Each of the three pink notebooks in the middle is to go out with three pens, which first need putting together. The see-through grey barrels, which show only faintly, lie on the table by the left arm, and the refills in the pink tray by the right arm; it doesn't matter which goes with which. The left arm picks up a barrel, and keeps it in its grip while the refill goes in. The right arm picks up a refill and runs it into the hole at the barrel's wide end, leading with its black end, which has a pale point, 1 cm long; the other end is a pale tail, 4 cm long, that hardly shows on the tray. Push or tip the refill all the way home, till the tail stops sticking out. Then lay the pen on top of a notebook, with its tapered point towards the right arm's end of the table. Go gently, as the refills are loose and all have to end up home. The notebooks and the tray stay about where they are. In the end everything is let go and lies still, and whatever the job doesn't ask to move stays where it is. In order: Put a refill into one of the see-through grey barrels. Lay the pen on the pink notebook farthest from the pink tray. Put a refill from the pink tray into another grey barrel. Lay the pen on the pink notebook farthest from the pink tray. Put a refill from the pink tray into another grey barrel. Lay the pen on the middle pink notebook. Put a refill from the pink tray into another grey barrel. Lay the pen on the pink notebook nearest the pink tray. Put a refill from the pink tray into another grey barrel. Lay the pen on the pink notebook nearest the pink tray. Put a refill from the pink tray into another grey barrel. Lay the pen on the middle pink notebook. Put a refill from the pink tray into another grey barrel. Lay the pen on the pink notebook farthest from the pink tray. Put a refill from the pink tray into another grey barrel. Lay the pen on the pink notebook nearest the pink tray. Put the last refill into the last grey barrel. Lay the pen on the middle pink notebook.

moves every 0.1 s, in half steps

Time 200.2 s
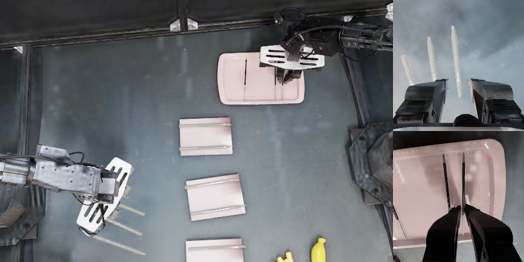C571 R553734363501600499599499490002 L454723282503600499456501410028

L486510502502482504500
L486510502502482504500
L488508503500488502500
L490506501
L492506501
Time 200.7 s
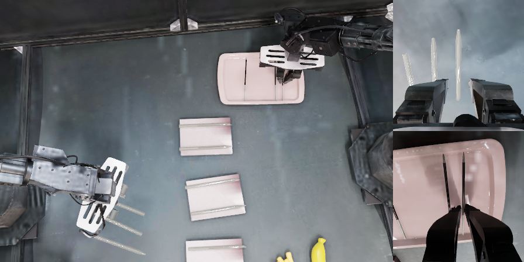C571 R553734363501600499599499490002 L453723283503600499464501407028

L494506503
L494506503
L494506501
L494506501
L496504500
L496502500
